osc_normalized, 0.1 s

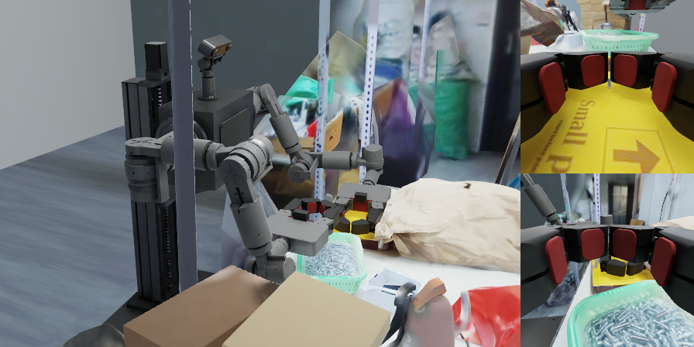R 462 -18 153, 12 99 3, 99 -12 -1, 1. L 532 71 34, 2 -99 -12, -100 -1 -5, 2. Base. Head 0 30. Camera 890 -1707 884, -33 88 -34, 94 35 0

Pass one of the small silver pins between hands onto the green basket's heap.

[-0.002, 0.001, -0.001, 0.000, 0.000, 0.000, 0.25, -0.008, 0.002, -0.002, 0.018, 0.004, -0.006, 1.00, 0.000, 0.000, 0.000, 0.000, 0.000]
